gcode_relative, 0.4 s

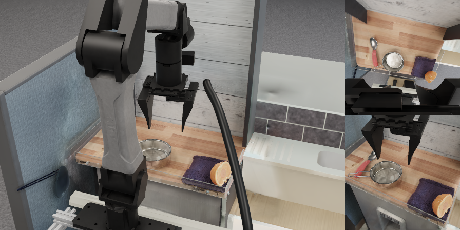R 220 -3 126, 5 1 -100, 20 -98 0, 73. Camera -602 -344 647, 81 32 -49, 37 -93 0

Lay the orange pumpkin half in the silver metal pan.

G91 G1 X0.9 Y-40.2 Z-15.7 A-8.7 B8.0 C21.0 S73.5
